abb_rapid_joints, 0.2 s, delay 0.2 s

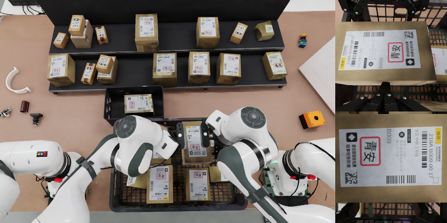R joints 6 -72 73 -157 75 104 -65, 76 -155 170, -2 14 -99, 100 3 -2, 89. L joints 2 -55 -86 -143 -93 131 65, 70 -15 188, 1 -48 -88, -100 -3 1, 0. Camera -90 32 1040, 34 0 -94, -1 -100 -1
T_ROB_R: MoveAbsJ [6.3,-71.7,72.6,-157.3,74.6,104.2,-65.0], vmax, fine, tool0;
T_ROB_R: g_MoveTo 88.8;
T_ROB_L: MoveAbsJ [1.5,-54.9,-86.1,-142.9,-92.7,131.1,64.6], vmax, fine, tool0;
T_ROB_L: g_MoveTo 0.0;

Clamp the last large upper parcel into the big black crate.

T_ROB_R: MoveAbsJ [4.7,-70.1,77.2,-156.3,84.5,109.0,-68.4], vmax, fine, tool0;
T_ROB_R: g_MoveTo 89.0;
T_ROB_L: MoveAbsJ [7.7,-56.8,-93.7,-137.5,-100.2,135.6,68.8], vmax, fine, tool0;
